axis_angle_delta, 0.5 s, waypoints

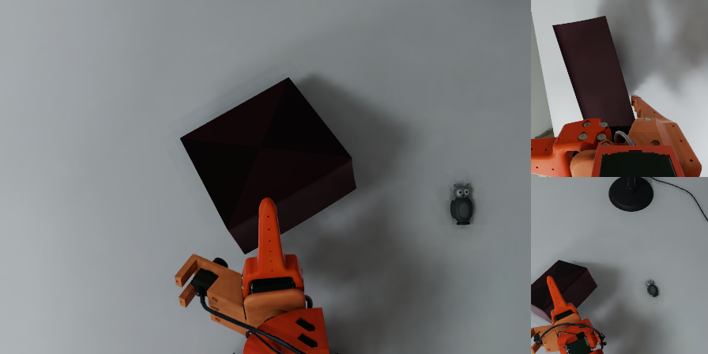R 154 18 80, 68 8 -73, -72 -9 -68, 115. Camera 190 33 606, 2 -2 -100, 2 -100 2

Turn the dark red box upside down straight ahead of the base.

position: -1.2 -0.9 -3.4; rotation: -0.09 0.94 -0.32 8.2; gripper: 11.5
